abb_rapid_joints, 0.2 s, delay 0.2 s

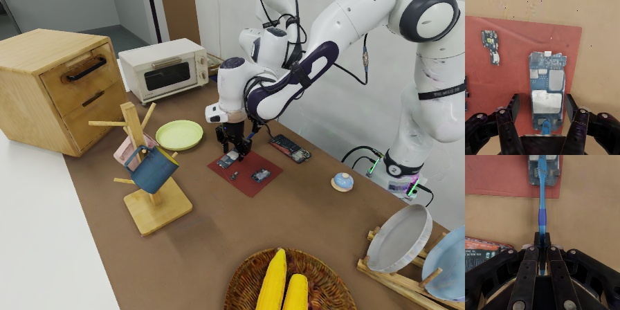R joints 19 -7 28 -147 -8 151 44, 347 -23 51, 26 6 -96, 22 -97 0, 9. L joints -42 20 0 -113 -3 132 -50, 480 14 16, -2 -1 -100, 24 -97 0, 66. Camera 898 574 638, -44 -60 -67, -80 59 0
T_ROB_R: MoveAbsJ [18.9,-7.0,28.0,-146.5,-8.3,151.1,43.7], vmax, fine, tool0;
T_ROB_R: g_MoveTo 8.6;
T_ROB_L: MoveAbsJ [-41.7,19.9,-0.4,-113.0,-3.1,131.6,-50.3], vmax, fine, tool0;
T_ROB_L: g_MoveTo 65.9;

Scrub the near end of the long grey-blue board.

T_ROB_R: MoveAbsJ [19.2,-7.4,27.5,-146.7,-7.1,150.9,40.7], vmax, fine, tool0;
T_ROB_R: g_MoveTo 0.0;
T_ROB_L: MoveAbsJ [-42.2,20.3,-0.3,-112.0,-1.9,131.5,-52.0], vmax, fine, tool0;
T_ROB_L: g_MoveTo 65.5;
